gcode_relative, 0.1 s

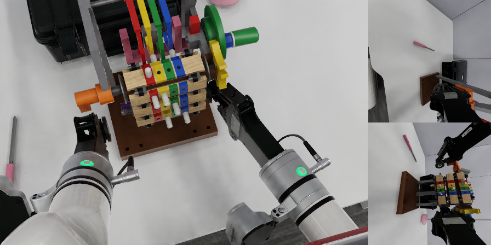R 368 -55 169, 95 28 -16, 17 0 99, 17. L 351 126 174, 62 -8 -78, 78 1 62, 19. Camera 110 69 822, 32 -9 -94, -27 -96 0

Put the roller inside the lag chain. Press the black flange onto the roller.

T1 G91 G1 X-0.9 Y-0.3 Z0.0 A0.0 B0.0 C0.0 S2.6
T2 G91 G1 X0.2 Y-1.5 Z-0.2 A0.4 B0.1 C-0.1 S5.0
